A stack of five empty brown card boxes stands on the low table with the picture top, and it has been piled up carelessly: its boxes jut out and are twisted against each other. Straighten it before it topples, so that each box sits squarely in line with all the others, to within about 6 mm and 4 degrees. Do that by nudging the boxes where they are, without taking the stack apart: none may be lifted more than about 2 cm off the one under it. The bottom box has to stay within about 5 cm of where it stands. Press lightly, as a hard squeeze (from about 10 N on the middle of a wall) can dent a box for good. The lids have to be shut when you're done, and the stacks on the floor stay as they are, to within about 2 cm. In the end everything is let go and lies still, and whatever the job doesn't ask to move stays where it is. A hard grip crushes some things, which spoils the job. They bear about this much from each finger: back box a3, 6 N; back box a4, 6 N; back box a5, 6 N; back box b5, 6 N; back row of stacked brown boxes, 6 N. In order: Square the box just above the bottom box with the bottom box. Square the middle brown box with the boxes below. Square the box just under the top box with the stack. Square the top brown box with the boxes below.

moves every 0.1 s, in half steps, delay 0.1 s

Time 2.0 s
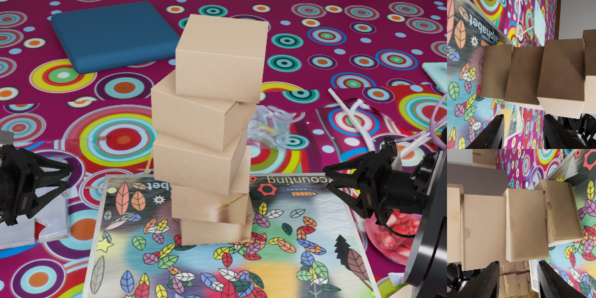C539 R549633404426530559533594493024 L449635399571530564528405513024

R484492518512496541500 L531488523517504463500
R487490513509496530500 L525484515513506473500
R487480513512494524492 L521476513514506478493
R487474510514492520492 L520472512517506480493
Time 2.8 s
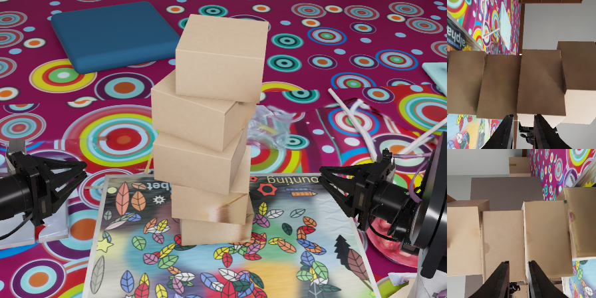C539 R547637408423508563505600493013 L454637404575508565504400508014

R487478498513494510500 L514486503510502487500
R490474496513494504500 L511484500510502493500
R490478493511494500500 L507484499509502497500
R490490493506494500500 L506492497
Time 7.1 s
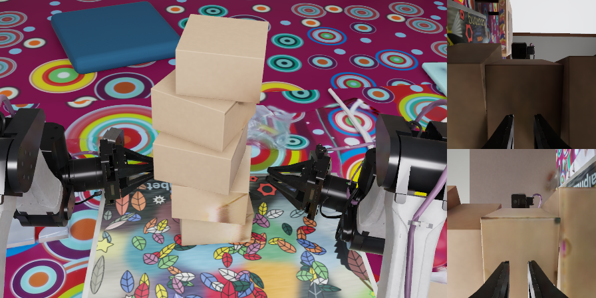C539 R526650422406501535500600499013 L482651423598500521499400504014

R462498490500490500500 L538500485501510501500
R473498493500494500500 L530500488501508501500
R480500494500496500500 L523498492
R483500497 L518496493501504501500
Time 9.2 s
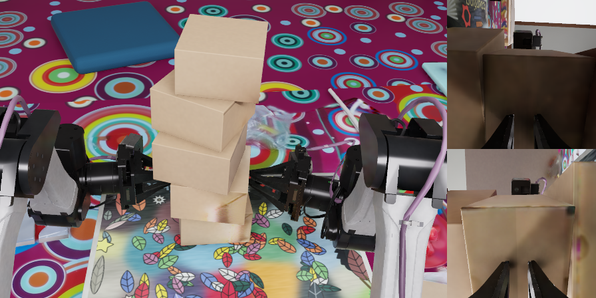C539 R519650420404501529500600497013 L489653420599501515500400507013

R500490500 L501482499506500500500
R500492500 L501490499
R500496500
L501504499
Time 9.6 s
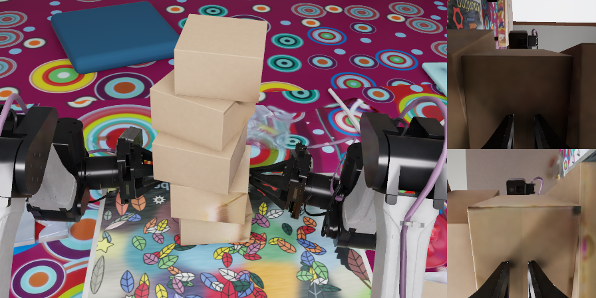C539 R519649420404501529500600498013 L489650421599501515500400504013

L501504499
L501504499
L501504499
L501504499
L501504499
L501504499
L501504499
L501504499
R497500500 L504502499
R493500501 L508498500
R493500501 L507498502
R493500501 L506498500
R493500501 L506498500
R493500501 L506498500
R496496501 L504496499
R497494500 L503494500
R500494500 L501492499
R500492500 L500490500
R500494500 L500490500
R500494500 L500492500
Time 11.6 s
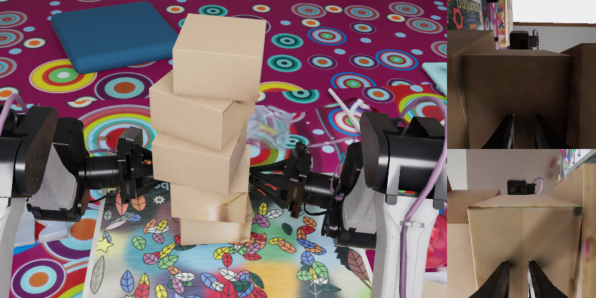C539 R519649420404501529500600499013 L489650421599501516500400505013

R500496500 L500492500
R500496500 L500492500
L500494500
L500496500
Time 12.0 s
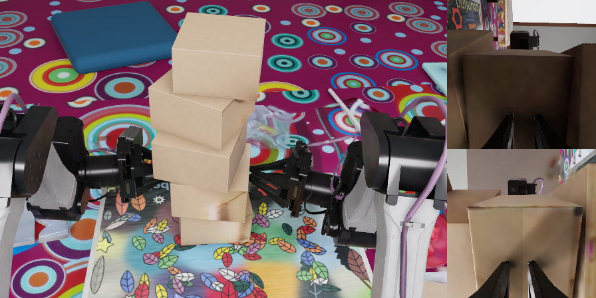C539 R519648420404501529501600499013 L489649421599501516500400505013

hold
hold
hold
hold
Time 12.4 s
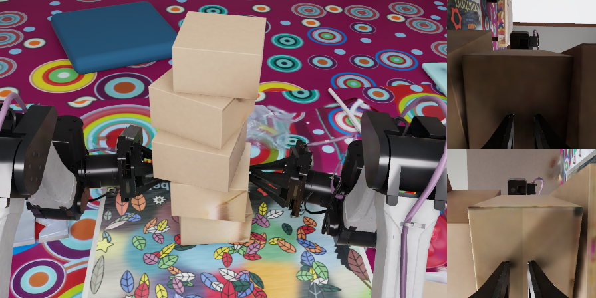C539 R519648420404501529500600499013 L489649421599501516500400505013

hold
hold
R501502507 L500498503501498499500
R503502514497500500500 L500500508503496500500
R503504523 L498498510503488500500
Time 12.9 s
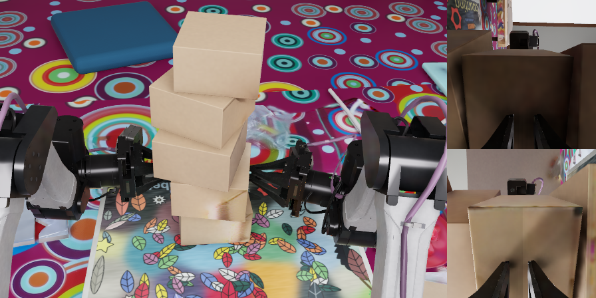C539 R519647421404501529500600499013 L489649421599501516500400504013

R503506523 L498500513503482500500
R501510521 L497500511503478500500
R501516513 L497498511504480499500
R500520511 L497498506503484500500
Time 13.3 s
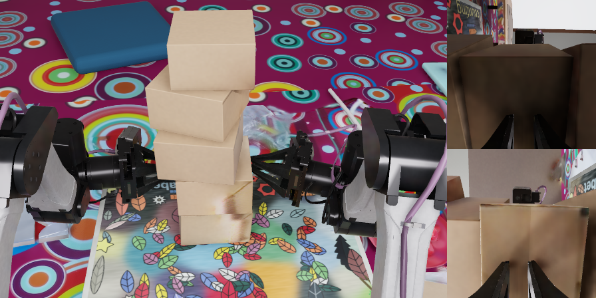C539 R520645425404500529501600500013 L489649421598501522500400505013

R501524513496500499500 L497496503501486499500
R500524517 L499498499500486500500
R500526514 L499498499500490500500
R498530507 L497498503501492499500
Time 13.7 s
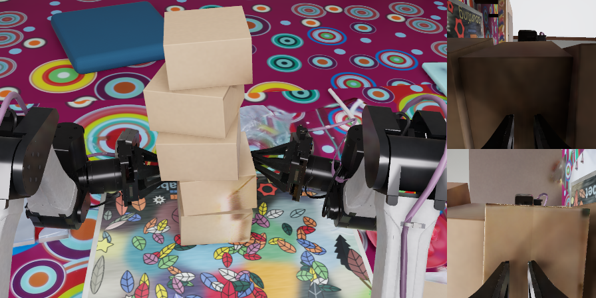C539 R520644427404501529501600501013 L489649420597502526500400505013

R499532501 L494498506501494499500
R499532499494500500500 L494498506501494499500
R499532499 L494500506500494500500
R499532499 L494500506500494500500
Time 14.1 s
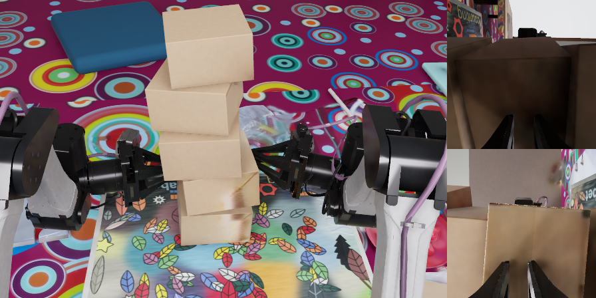C539 R520644427405501530501600501013 L490649420596501526500400504013

R499528499 L494502506
R500516497 L496500504
R500506497 L497500503
hold
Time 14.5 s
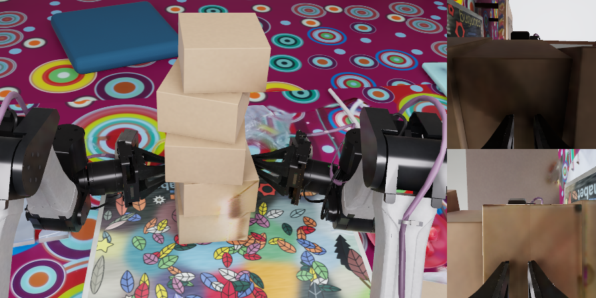C539 R520648427405502530501600498013 L489649421596501528500400505013

hold
hold
R496500499 L504498501
R492500500499496501500 L510500502
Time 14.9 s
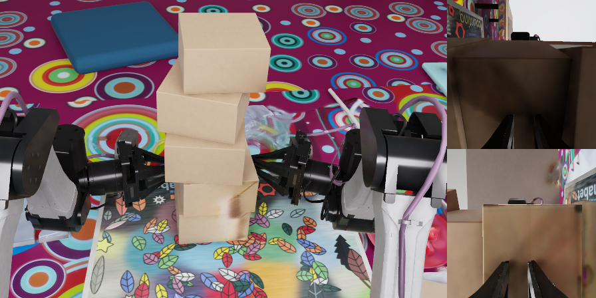C539 R520648427405501530501600499013 L489649421596501528500400505013

R492500500 L510500502
R493500498 L510500502
R494500497 L510498499
R494500497 L509498497
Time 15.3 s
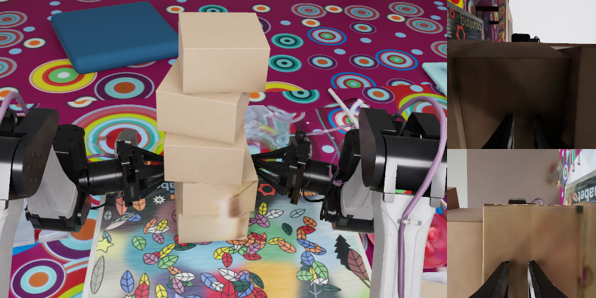C539 R520648428405501530501600501013 L489649422595501530500400505013

R494496497 L509496497
R497494497 L507494496
R499492499 L506492497
R500492497 L504492496
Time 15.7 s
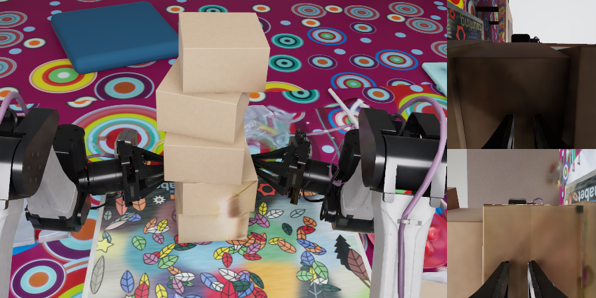C539 R520648428405501530501600500013 L489649422595501530500400505013

R500492497 L504492496
R500492497 L504494496
R500492497 L504496496
R500492497 L504496496
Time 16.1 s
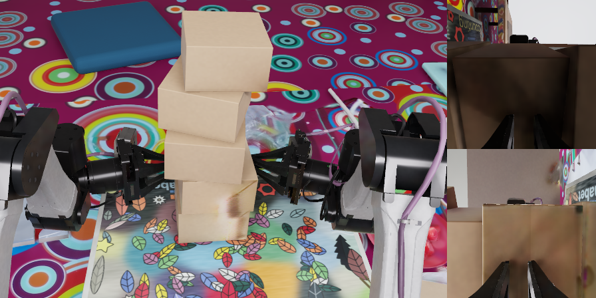C539 R520648428405501530501600500013 L489648422595501530500400504013

R500492497 L504496496
R500492497 L503498497
R500494497 L503500497
R499494496 L503500497
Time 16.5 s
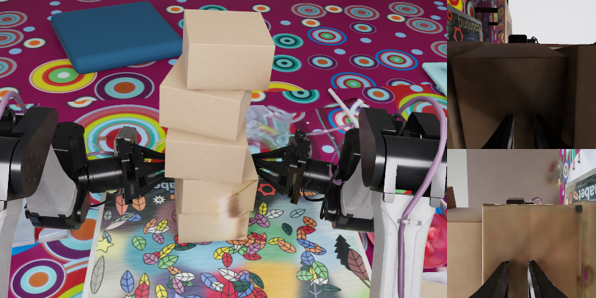C539 R520648428404501529501600498013 L489648422595501530500400504013

R500494497 L503500497
R500494497 L503500497
R499494499 L503500497
R499494499 L503500497
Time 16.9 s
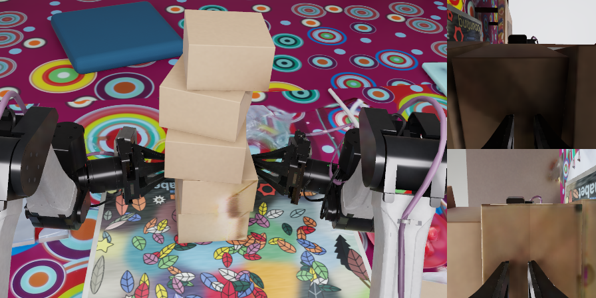C539 R520648428404501529501600498013 L489648422595501530500400505013

R500494500
R500494500
hold
hold
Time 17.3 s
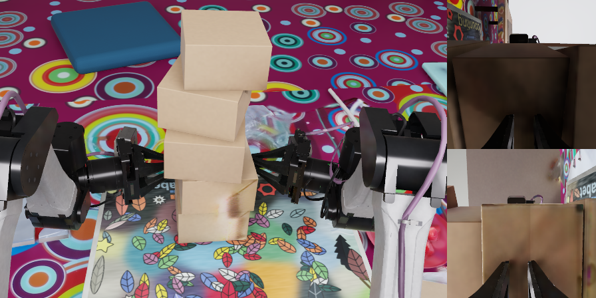C539 R520647427404501528501600498013 L489648421596501530500400505013

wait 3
R496500501 L497500503
R493500504 L491500506500498500500
R489498505 L487502507
R489498505 L487502507
R491498506 L487502507
R491498506 L489500508
R490498504 L489502508
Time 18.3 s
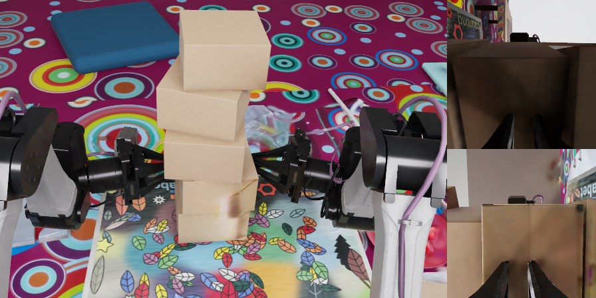C539 R520647427404501528501600498013 L489648421596501529500400505013

R491498506 L489502508
R491498506 L490502507
R494498506 L493502507
R497498506 L499502504
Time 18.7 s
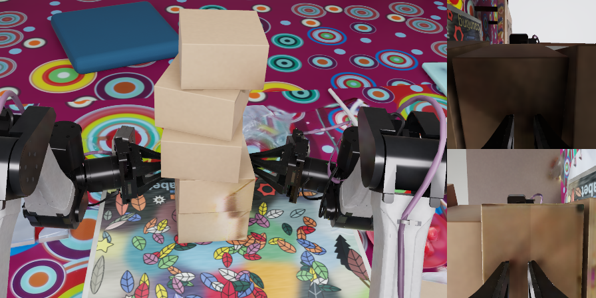C539 R518647427404501528501600498013 L488648422595501530500400504013

R500500506 L500502503
R501500504 L501504501
L500504500
L500504500
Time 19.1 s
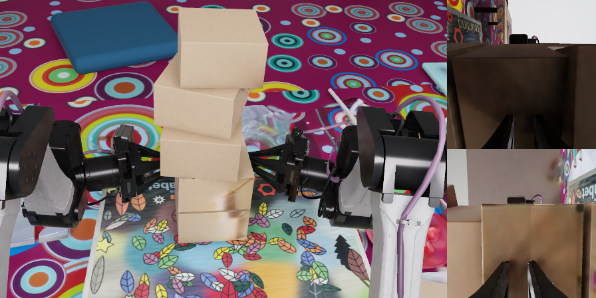C539 R518647428404501528501600498013 L488647422595501530500400504013

L500504500
L500504500
L500504500
L500504500
L500504500
R500504500 L499506501
R499506499501500499500 L497508503501498501500
R499510499 L499512501
R499516499501500496500 L499516501500498503500
R500514503 L497516503
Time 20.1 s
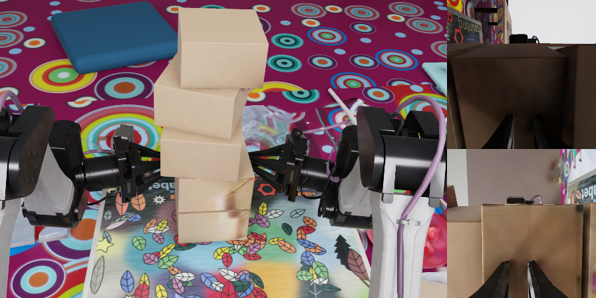C539 R518647428404501529501600499013 L488647422595501530500400504013

R503512506500504497500 L496516504
R524506510503508500500 L474512511500494500500
R545506515501514501500 L454512519501488499500
R554486512500514503500 L429498527501488499500
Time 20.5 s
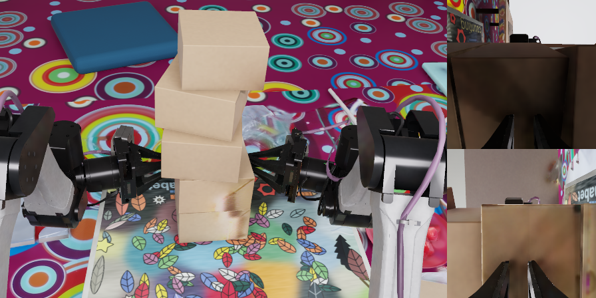C539 R518648429404502529502600500013 L487648423595502530501400503013

R559468509499516501500 L412486530499490499500
R552472508499514501500 L425488523499492499500
R528448498499506501500 L450466512494502500500
R503440489496500501500 L475444500492512500500
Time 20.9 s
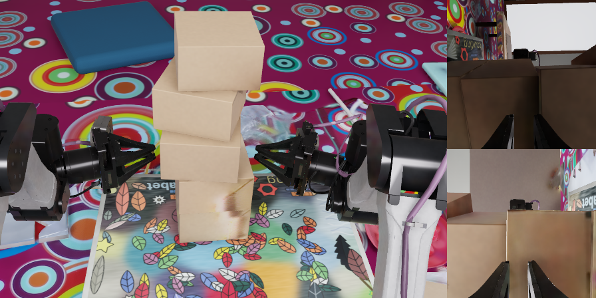C539 R523642430406501533501600502013 L477646427593500536500400501013

R489440483493496501500 L494422494493518498500
R478442480493492501500 L502406490497518500500
R486470486490494501500 L499434490497514500500
R503498494487500501500 L496468490493508498500
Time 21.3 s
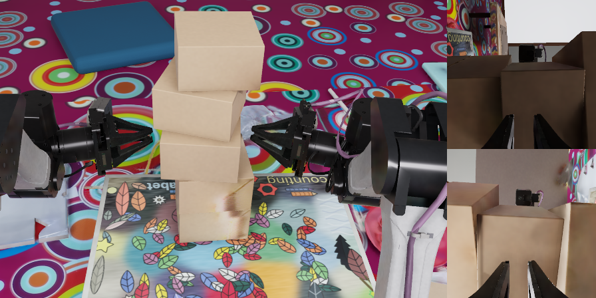C539 R517630427404500528501600504013 L477633427596500527500400501013

R517510503487504501500 L494494491492504500500
R521510505490506501500 L493502493492502500500
R521508505493506501500 L492502494493500498500
R521506505494506500500 L493498496
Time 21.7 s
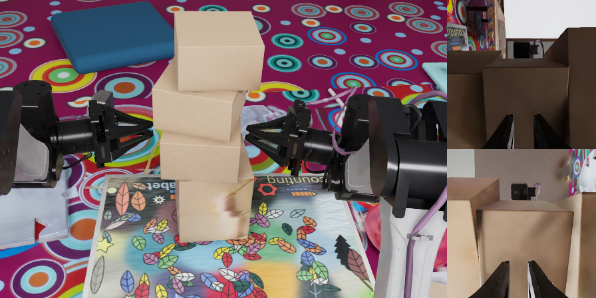C539 R517631427404501527501600500013 L478633427597501525500400504013

R517506503 L493498496
R514506503 L492498497
R510502502 L492498497
L496498499
